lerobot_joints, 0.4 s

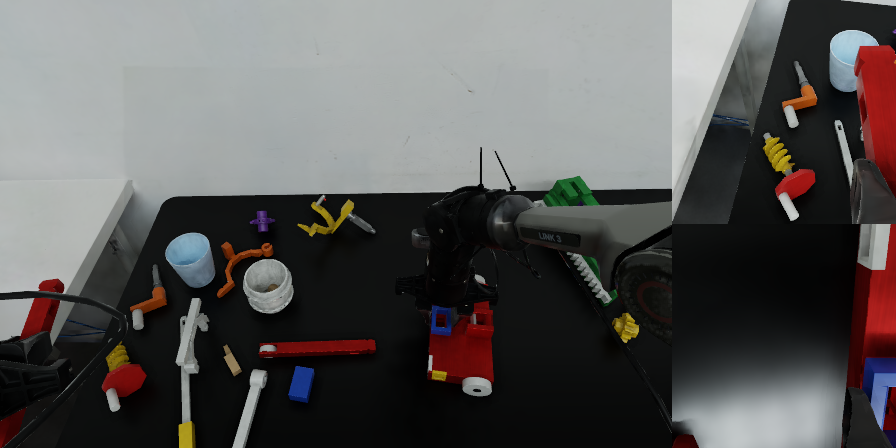R joints 28 126 -83 -3 53 40, 360 -118 48, -3 -5 -100, -19 -98 6, 30. L joints 8 31 -31 2 42 -4, 199 324 290, 79 11 -61, 14 -99 0, 18. Camera 20 25 635, 68 3 -73, -1 -100 -4
{"right_j1.pos": 27.9, "right_j2.pos": 125.7, "right_j3.pos": -83.1, "right_j4.pos": -3.3, "right_j5.pos": 53.4, "right_j6.pos": 40.3, "right_grip.pos": 30, "left_j1.pos": 7.6, "left_j2.pos": 31.0, "left_j3.pos": -31.2, "left_j4.pos": 2.3, "left_j5.pos": 41.8, "left_j6.pos": -4.2, "left_grip.pos": 18}

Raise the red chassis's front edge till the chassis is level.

{"right_j1.pos": 28.4, "right_j2.pos": 126.2, "right_j3.pos": -83.7, "right_j4.pos": -4.5, "right_j5.pos": 54.0, "right_j6.pos": 41.1, "right_grip.pos": 48, "left_j1.pos": 7.6, "left_j2.pos": 31.0, "left_j3.pos": -31.2, "left_j4.pos": 2.3, "left_j5.pos": 41.8, "left_j6.pos": -4.2, "left_grip.pos": 0}
